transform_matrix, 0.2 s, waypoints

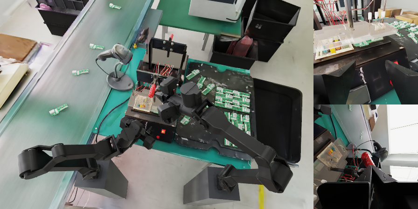R 270 26 301, 55 74 -38, 33 23 92, 0. L 216 74 107, 77 -52 -38, -56 -83 0, 51. Camera -142 12 942, 50 2 -87, 8 -100 2
right matrix: -0.770 0.330 0.546 0.270 0.627 0.231 0.744 0.026 0.119 0.915 -0.385 0.301; gripper: 0.000
left matrix: 0.316 -0.559 0.766 0.216 -0.214 -0.829 -0.517 0.074 0.924 -0.001 -0.382 0.107; gripper: 0.051

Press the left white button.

right matrix: -0.629 0.466 0.622 0.297 0.769 0.256 0.586 0.020 0.114 0.847 -0.519 0.242
left matrix: 0.318 -0.560 0.765 0.216 -0.215 -0.828 -0.517 0.074 0.923 0.000 -0.384 0.107; gripper: 0.050
